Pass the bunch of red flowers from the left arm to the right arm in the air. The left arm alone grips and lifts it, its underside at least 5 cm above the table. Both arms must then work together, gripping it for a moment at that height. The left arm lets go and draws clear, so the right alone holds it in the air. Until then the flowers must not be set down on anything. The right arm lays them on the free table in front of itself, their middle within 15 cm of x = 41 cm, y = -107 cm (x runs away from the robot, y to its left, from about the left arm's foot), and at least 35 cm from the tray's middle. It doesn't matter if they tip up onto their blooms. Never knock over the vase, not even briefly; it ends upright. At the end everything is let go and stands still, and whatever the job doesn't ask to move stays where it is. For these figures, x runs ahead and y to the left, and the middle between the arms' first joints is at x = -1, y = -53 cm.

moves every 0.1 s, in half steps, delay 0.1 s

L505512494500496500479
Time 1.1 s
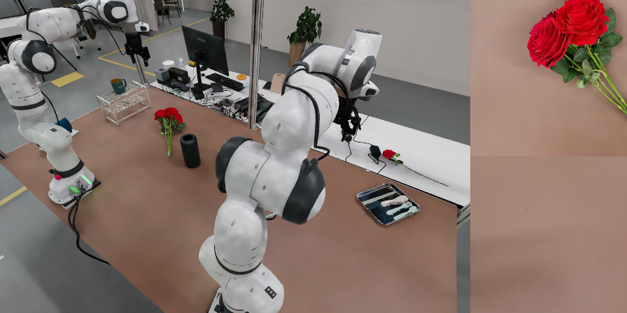C545 R589641411501600500573499432088e516589318 L366639571498600499589501455088e300589476

L509526489500494500479
L522560474500484500480
L536590460501476498495
L547618440501468498500
L548630426503464497500
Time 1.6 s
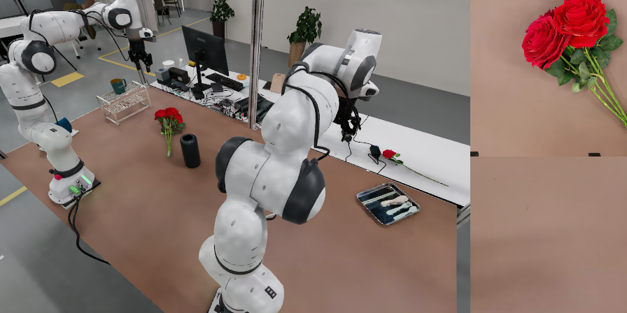C545 R589641411501600500573499432088e516589318 L370648570498600498592501462068e300589476

L543632416503462497500
L538630412503462497500
L534626414504460495500
L536624416504460495500
L536624418504460495500
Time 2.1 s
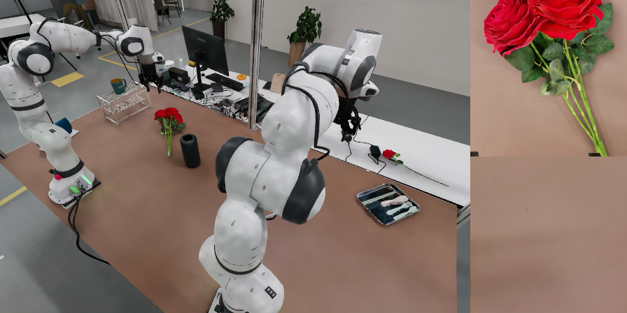C545 R589641411501600500573499432088e516589318 L380676558497600499599502483068e302589473

L536626421504460495500
L539628428503462497500
L541634435503464497500
L539638447501468498500
L538640457501470498500
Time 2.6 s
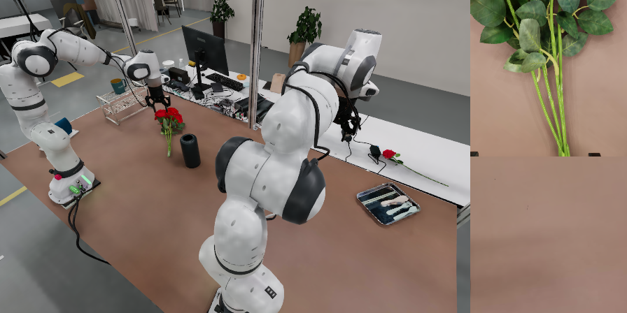C545 R589641411501600500573499432088e516589318 L388702544499600499600501507068e305589473

L529626472503478500500
L521610484504484501500
L511576496504490501500
L505550504504494501500
L501522508504498501500
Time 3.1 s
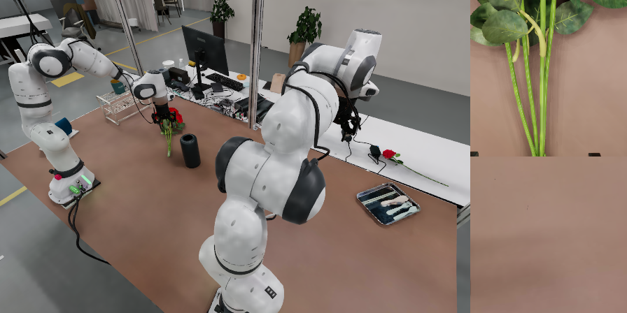C545 R589641411501600500573499432088e516589318 L393724537500600498598500519068e311594480

L500506510507498501500
L500498510507498501500
L500496510507498501500
L498496509
L499496507
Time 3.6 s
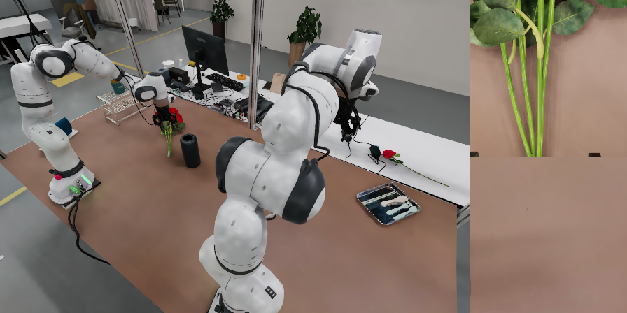C545 R589641411501600500573499432088e516589318 L393726538500600498598500519068e312595481

L499496504
hold
hold
L497498500
L496498499
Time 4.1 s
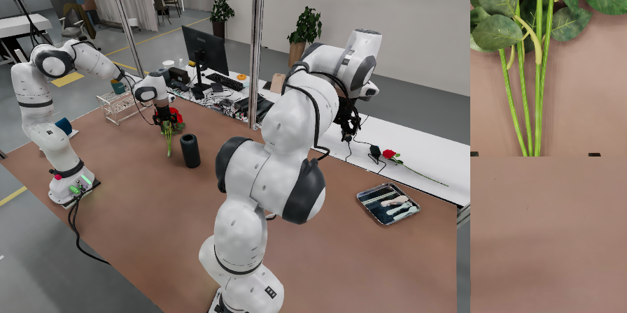C545 R589641411501600500573499432088e516589318 L393726538500600500598500520068e312595481

L496498499
L496498499
L496496499
L498496499
L498496499
L498496499
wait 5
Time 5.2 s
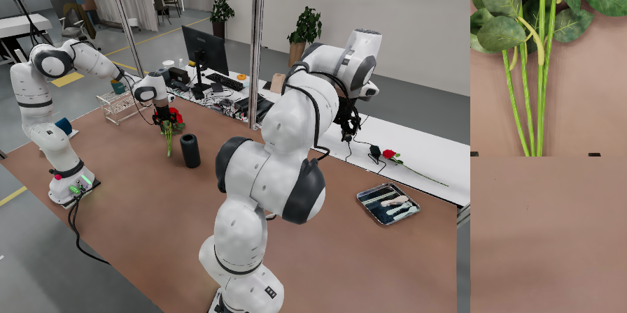C545 R589641411501600500573499432088e516589318 L393726538500600501598500520068e312595481

hold
L496516502
L493530505
L488566508
L484600513
L490620512
L498628512496500499500
L508612509
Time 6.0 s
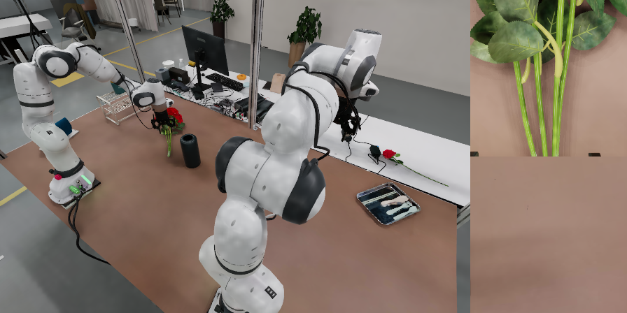C545 R589641411501600500573499432088e516589318 L388736539500600502598500519068e314597484

L514592509
L516570508
L518552512
L520536514
L519526515
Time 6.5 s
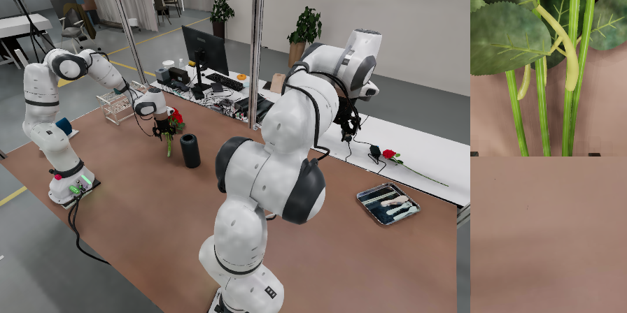C545 R589641411501600500573499432088e516589318 L387750538500600500598500519068e318602490

L519520515
L519520515
L517520514
L517520514
L514520511
L511516509
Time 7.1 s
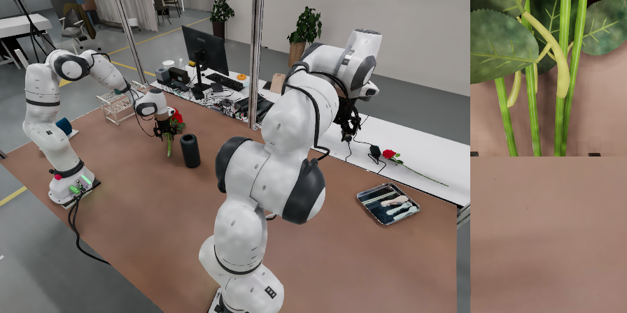C545 R589641411501600500573499432088e516589318 L389751539500600500598500519068e319603491

L506510505
hold
hold
L497492497
L495492496
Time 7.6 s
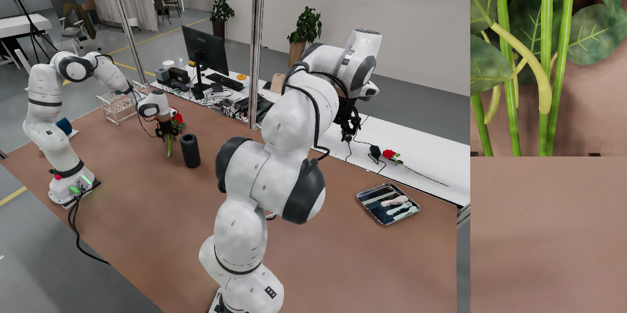C545 R589641411501600500573499432088e516589318 L390753541500600500598500519068e321606493

L495494496
L495494496
L494494498
L494494498
L494494498
L494494498
L494494498
L494494498
L493496496
L494498495
L494500495
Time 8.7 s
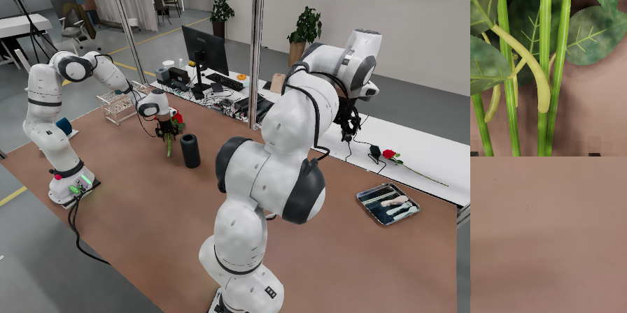C545 R589641411501600500573499432088e516589318 L390752541500600500598500519068e321605493

L495500496
hold
hold
hold
hold
L502500501500500500460
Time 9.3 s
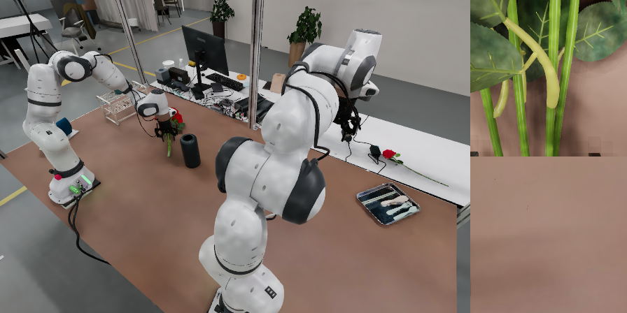C545 R589641411501600500573499432088e516589318 L389752540500600500598500519068e320605492

L502500501500500500460
L502500501500500500460
L502500501500500500460
L502500501500500500463
L502500501500500500470
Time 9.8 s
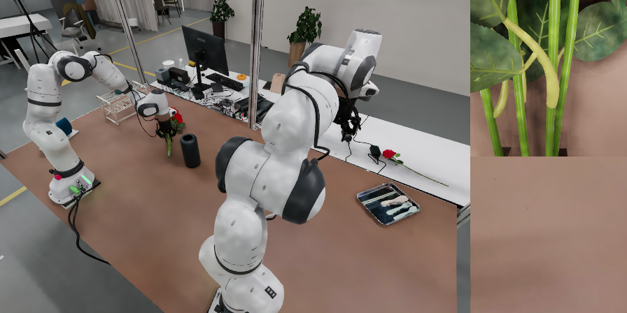C545 R589641411501600500573499432088e516589318 L389752540500600500598500519029e320605492

L502500501500500500471
L502500501500500500471
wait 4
R489500507501496498472 L502488501
R477502515503492497472 L502474501
R445504535507482495473 L506436502
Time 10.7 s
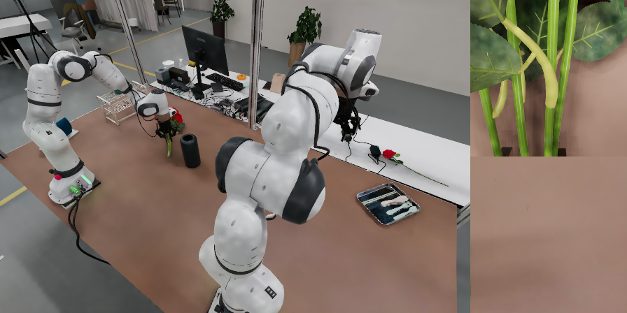C545 R588641412501600500573499432080e515589318 L389752540500600500598500519029e320604492

R417504551510474490488 L512400505
R388506561515466489500 L540370515498496499490
R371504562517460488500 L566356523497492497490
R364504559519458490500 L599366537495486496490
R363504556519458490500 L621386545494482495490
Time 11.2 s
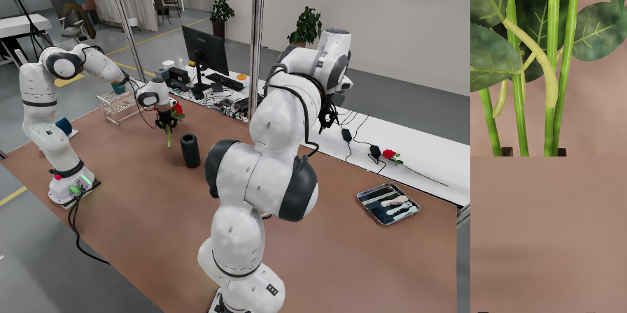C545 R573642425506600507584499446060e511588317 L393733544498600503598502521028e317599486

R365506557520458491500 L641404543494482495490
R365506560522458492500 L652418539491480495490
R367506561522458495500 L658426516489480494490
R368506562521458497500 L660430497489478494490
R371506562523458498500 L654430467489478494490
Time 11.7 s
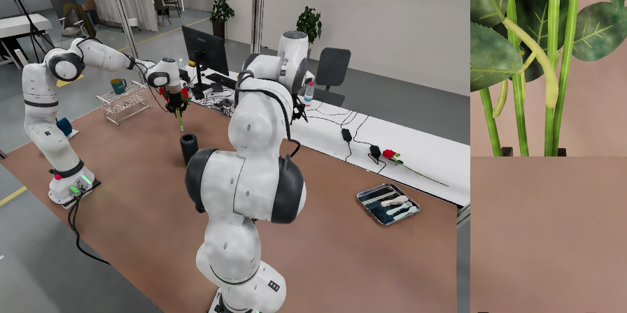C545 R547643440508597521596499471060e504587312 L413709551497600505595501533028e321601485

R370506564523458498500 L648428443489478494490
R371506562523458501500 L637426421488480495490
R370504564523458501500 L628426408488480495490
R371502565523458501500 L615432401489482494490
R373504569522458502500 L607440399488482493490
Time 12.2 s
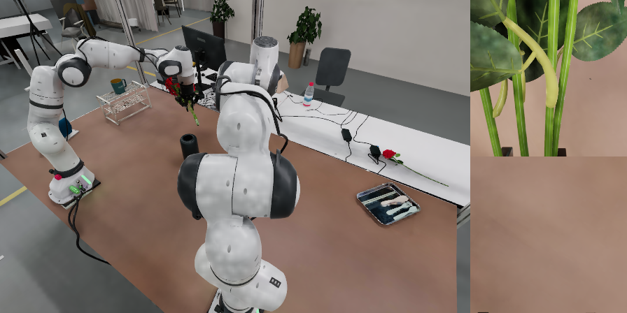C545 R522644454501593535600499497060e501587312 L434691539497600505589500546028e330606483

R372506573520458504500 L589456410487486494490
R371508581522456505500 L576468420487488494490
R373510585521456507500 L560486443487492494490
R372508589521458507500 L550498458487494494490
R374512593519460508500 L539508475487498497490
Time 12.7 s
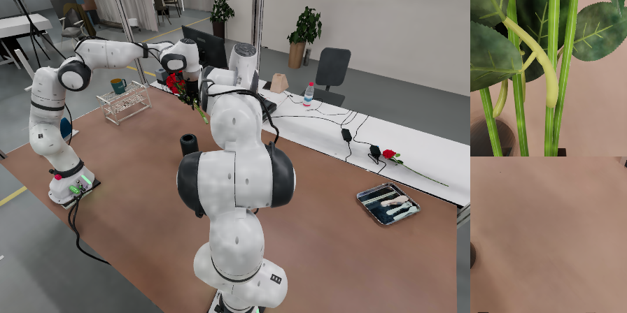C545 R497646467489588546597499524060e501588317 L445679524498600506585499553028e334607478

R372514599520460511500 L534514484487500497490
R382530602517464511500 L531518487487500497490
R392544606514470511500 L530520489488500495490
R416554596510478510500 L529520487488500495490
R434556586506486508500 L527518486488502495490
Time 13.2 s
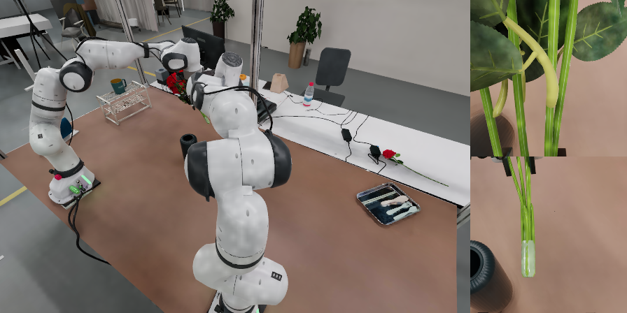C545 R474655483475582551589499546060e502592331 L446679523498600505584499554028e336609479

R458540567505492507500 L526514490488502495490
R474524551505494504500 L519508495493502496490
R486504533 L511502499
R493492521 L504496501
R496486515 L497492500
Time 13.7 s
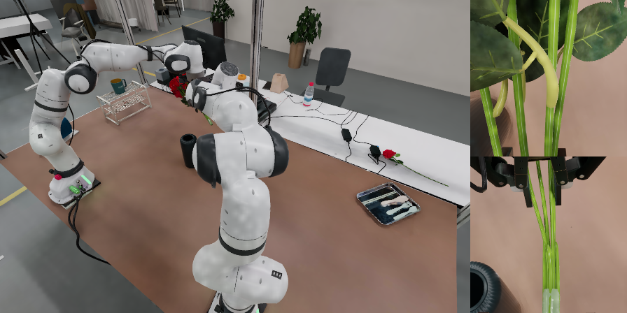C545 R469663491471581550587502548060e504596341 L450681522499600500583500555028e338611480

R495484512 L494492501
R497488510 L494496501
R495490509 L494500501
R496492507 L493500499
R499496507 L494500498
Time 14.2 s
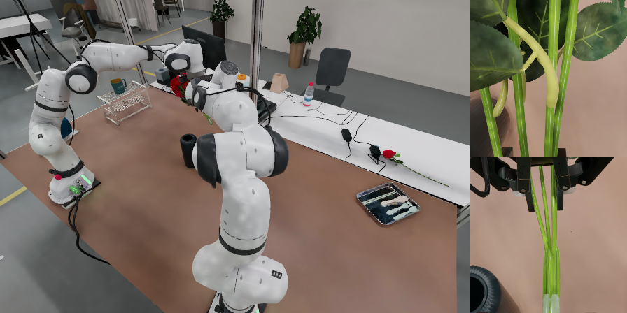C545 R469661491470581551587501549060e504596341 L450681522500600500584500554028e339611480

R501500506 L494500498
R502502504 L494500498
R502502504 L494500498
L494500498
L494500498
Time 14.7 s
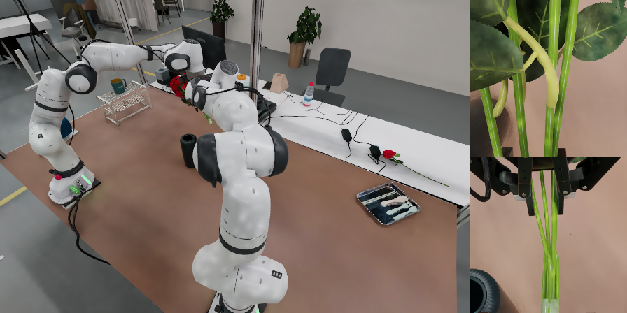C545 R468661492470581551587500550060e504597342 L450681522500600500584500554028e338611480

L494500498
L496500499
L496498499
hold
hold
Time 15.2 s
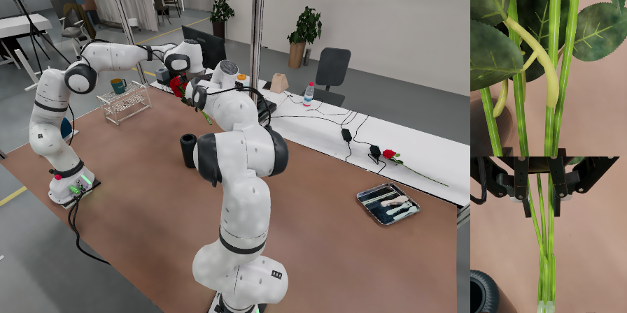C545 R468661493470580551587500550060e504597342 L449681522499600500584501554028e338611480

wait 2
L504502501
L504502501
L506502502
L506502502
L503502503
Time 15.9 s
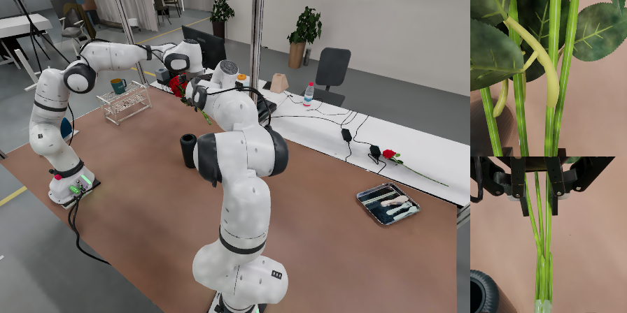C545 R468661493470580551587500550060e504597342 L449680522499600500584501554028e338610480

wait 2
R496512505
R491522511
R479552529498502499500
R468576549
R460586561
R458586567
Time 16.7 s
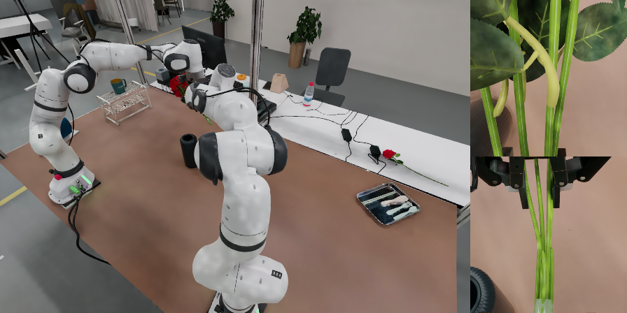C545 R467667494472582550587499550060e504599345 L449680522500600500584500554028e338610480

R468570561
R477554553
R486536543
R488524534
R491512524
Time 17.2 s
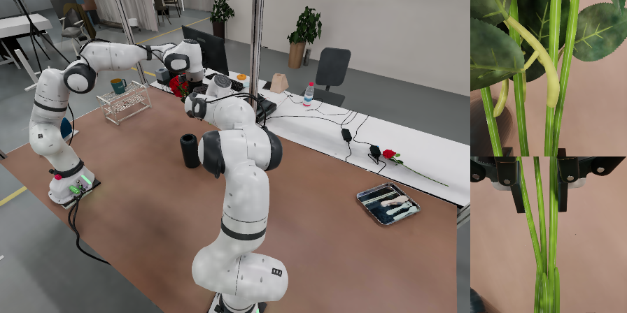C545 R462680502470581550586500550060e504606355 L449680522500600500584500554028e338610480

R493506518
R496502515
R498502512
R497502510501504498460
R497504510500504500460
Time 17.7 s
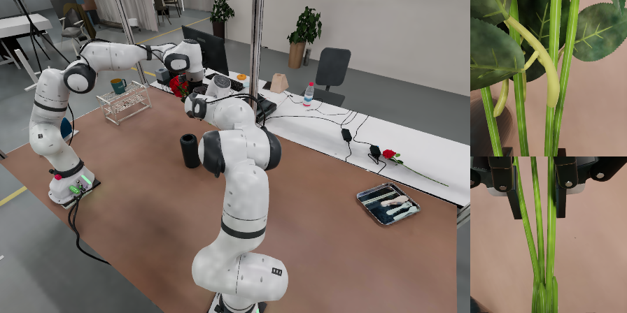C545 R461680504470581550587500550060e504608357 L449681522500600500584500554028e338610480

R495504509500502500460
R496504507500502500460
R499502504500500500472
R500500503500500500482
R496500499500500500489
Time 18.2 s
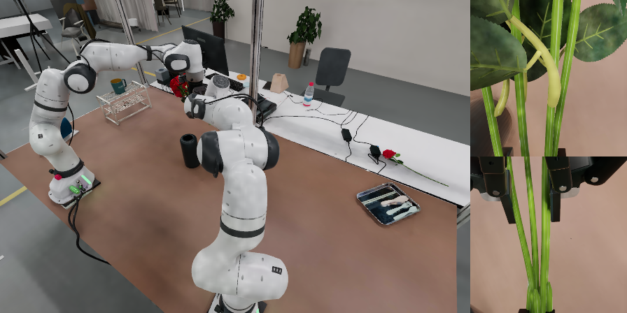C545 R461681505472581551587500549011e503608358 L449681522500600500584500554028e338611480

R497500497500500500489 L501496498
R497498497500500500489 L503496497
R497498497 L503496497
R497498497 L503496497
R497498497 L503496497
L503496497
L503496497
L503496497
L503496497
L503496497
L503496497
L503498497
L503498497
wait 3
R497502497
R497502497
R497502497 L503500497500500500540
R498502499 L503500497500500500540
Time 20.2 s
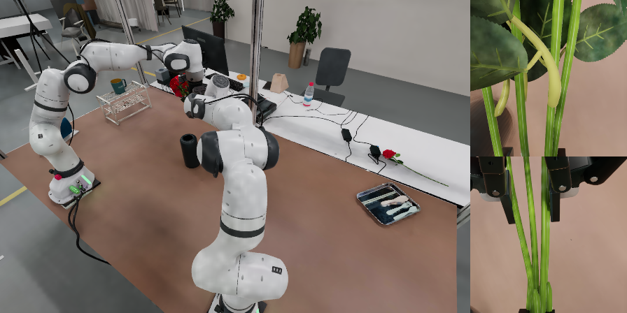C545 R461681505472581551588500548011e503609358 L449681522499600500584500554028e338611480

R500502497 L503500497500500500540
R501502498 L500502500500500500532
R510502500 L495508506499498502520
R517502501 L490510512499498502508
R517502501 L490510512
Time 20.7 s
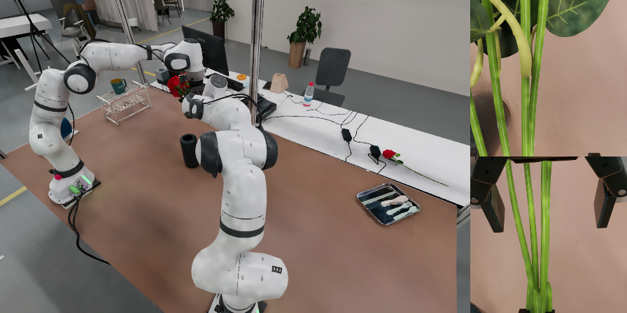C545 R459681505471581551587500549011e502609358 L451679521500600500585500553068e338611479

R514502501 L491510511
R508502499 L493506505
R504502498 L497504500
L498500496
R497502497 L498500496
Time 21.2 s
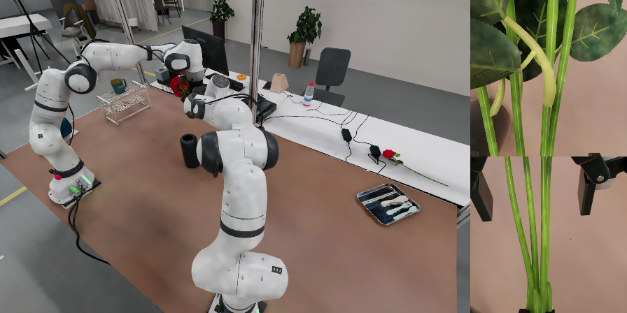C545 R461681505472581551588500548011e502609358 L450681522500600500584500554068e338611480

R497502497 L498500496
R497500497 L498482496
L498466496
L498416496
L498372499
R509504486 L497332500
R519508477 L505340504501504498500
R521506478 L508370506
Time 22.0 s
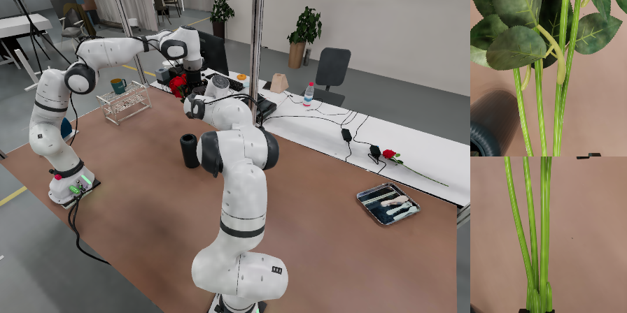C545 R461682505472581551587500549011e503608357 L447663521499600499584502554068e339612480

R546510447 L485390519503512497500
R566514420 L462396531504520498500
R590524385 L427410541506528499500
R607530360 L418420543506528499500
R581520386 L417442535507524501500e402396490
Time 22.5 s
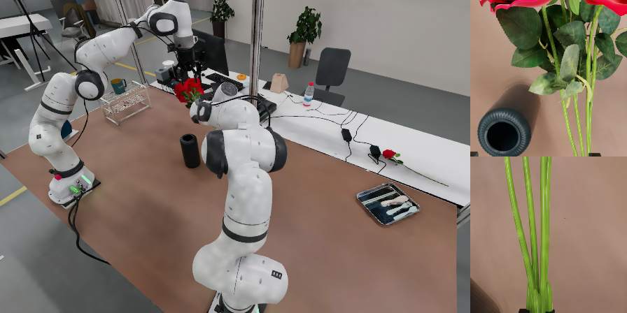C545 R471687496471581551587500550011e507604352 L441640522500600497589501546068e344618480

R585520381 L410454527506524502500e386380481
R585522378 L403460514505524504500
R598528368 L414470504505520504500
R613532360 L429480501503516503500
R620530355 L453492497503510503500
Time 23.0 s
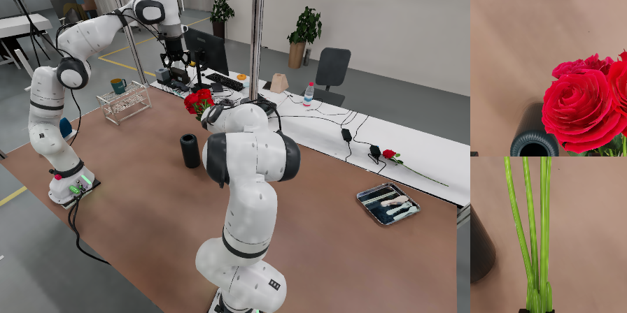C545 R488693476470581550586501551011e509595337 L428631527501600499594500534068e332605480

R618528356 L471502497502506501500
R611526356498504499490 L486506499
R607522358 L492506501
R604520361 L492502504
R605518363 L492498504
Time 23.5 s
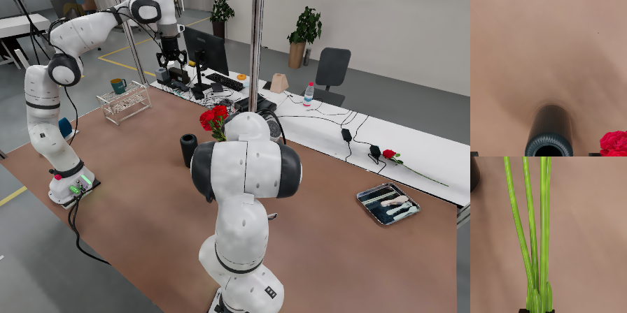C545 R511703450472583549586499550011e505589323 L425631527499600499595501532068e327601478

R605516366502504504490 L490496502
R602514369503504505490 L490496500
R601512374506504505490 L494498498
R599512377506504505490
R598512378508504506490
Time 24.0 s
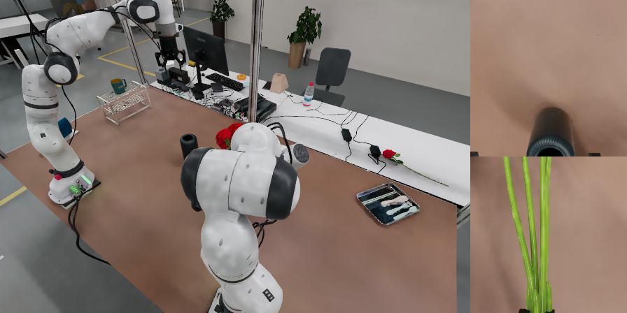C545 R534712424473584547586499550011e502587314 L423630527500600500595500531068e325599477

R598512381508504506490 L504504501
R598514384508504506490 L503502503
R601514384506502505490
R601518384505502504490
R603522385505500504490
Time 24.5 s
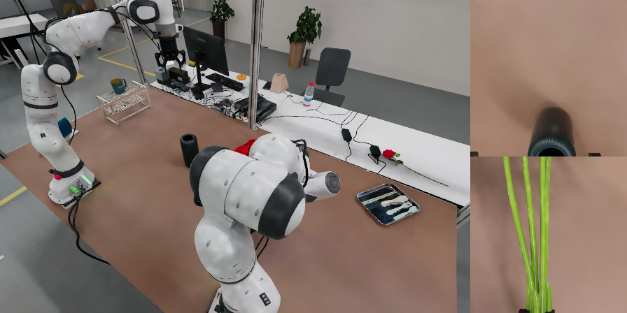C545 R554719399473584548587500549011e505587310 L423630527500600500595500530068e325599477

R597542391505500504490
R597566398505500504490
R578594421503500505490
R564614441502500507490
R550612474502500507490
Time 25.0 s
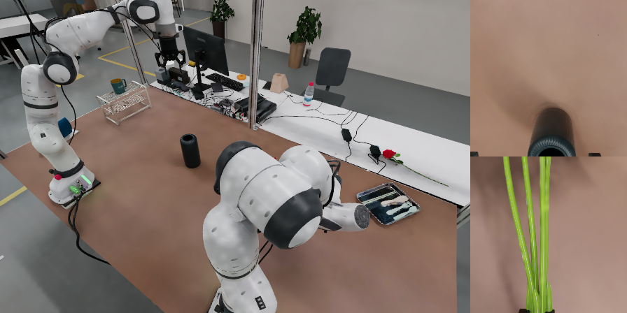C545 R570730377474583548587499549011e515588310 L423630527500600500595500531068e325599477

R544602497
R537580515506504502490
R533562520507506501490
R529542521507506501490
R526530522506506499490
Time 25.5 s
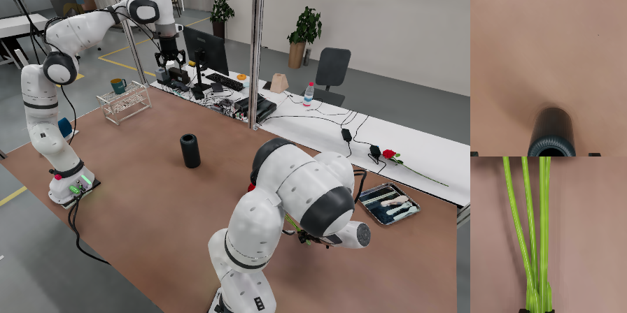C545 R573748372470583547586502551011e532594318 L423630527500600500595500531068e325599477

R526516519506506499490
R524508518504506498490
R523504516504508498490
R521504515504508498490
R521504515504508498490
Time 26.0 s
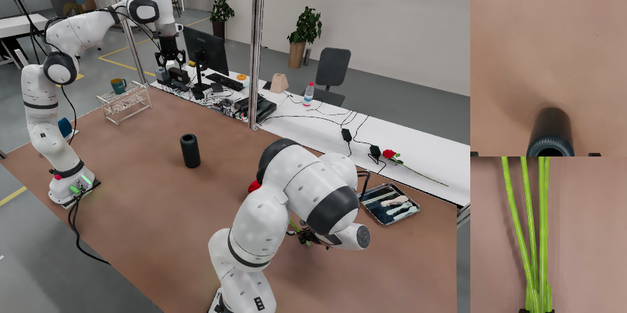C545 R574750373470583547586502552011e535596320 L423630527500600500595500531068e325599477

R521504515504508498490
R517502514503506500490
R511502512
R506500508
R502498504
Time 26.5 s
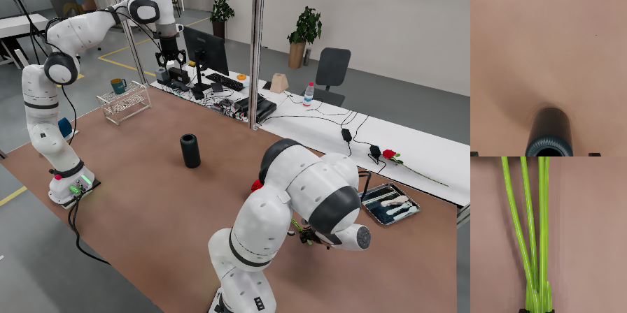C545 R576751374472583549587500549011e536596320 L424630527500600500595500531068e325600477

hold
R498496499
R497498497
R497496497
R497496497
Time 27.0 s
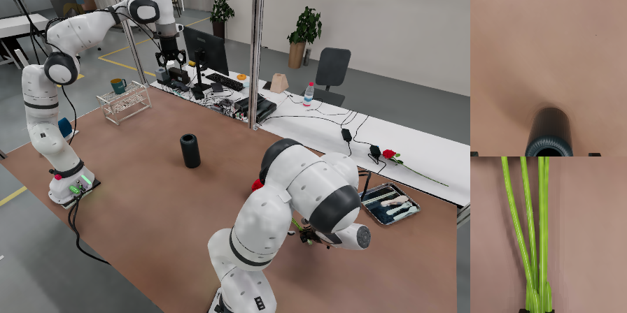C545 R577751375472583549587500549011e537597321 L423630527500600500595500531068e325600477

R497496497
R497496497
R497496497
R497496497
R496496499
R496496499
R496496499
R497498500
R497498500
hold
R498498499500498500540
R498498499500498500540
R498498499500498500540
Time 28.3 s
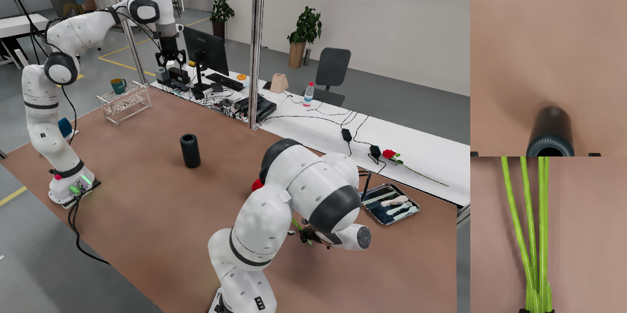C545 R576751375472582550587501549017e537597321 L423630527500600500595500530068e325600477

R500498497500500500538
R500500497500500500526
R500500497500500500514
hold
hold
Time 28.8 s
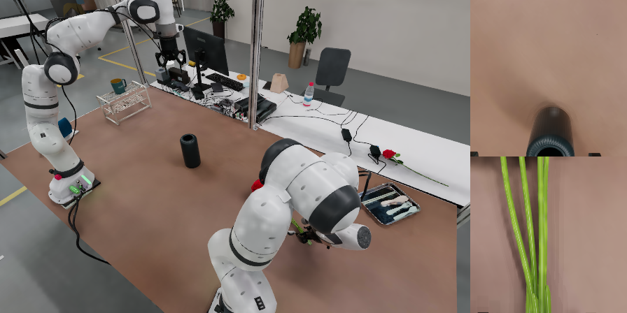C545 R576751375472582550587500549061e537597321 L423630527500600500595500530068e325600477

hold
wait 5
R505484491500500500528
R510470482500500500528
R517426467497498497527
R521386455494500498515
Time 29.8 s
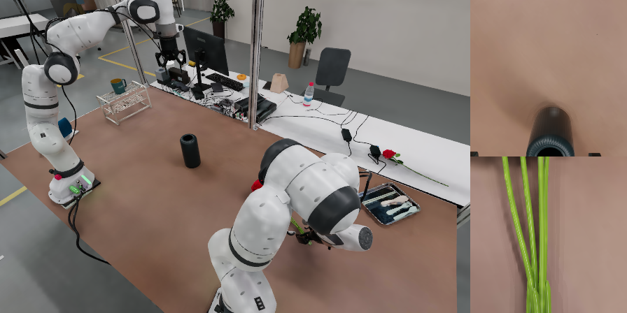C545 R577749374472582550587500549080e534595319 L423630527500600500595500530068e325600477

R515350466488502495500
R507328479486504491500
R496342492485504490500
R490362497485504490500
R490406497488504493500
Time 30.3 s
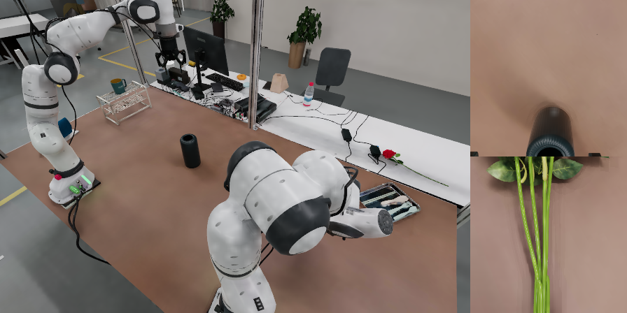C545 R581723369474586545586500551089e515588308 L423630527500600500595500530068e325600477

R493442499488504495500
R496478502491504498500
R499498504492502501500
R503506505493502502500
R505506507493502502500
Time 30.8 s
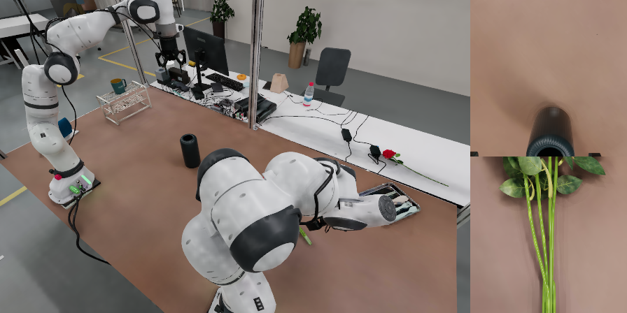C545 R579712367477587543587498550089e503587302 L423630527500600500595500530068e325600477

R506504508493502502500
R506504508494502501500
R508504509
R509502508
R512502507
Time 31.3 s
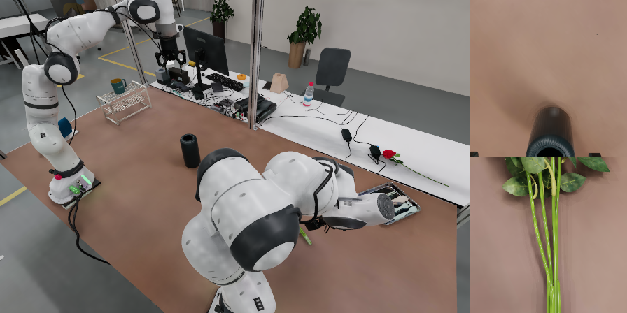C545 R579713367477588541587500549088e503587302 L423630527500600500595500531068e325600477

R512502507
R511502506
R507504504
R504504501
hold
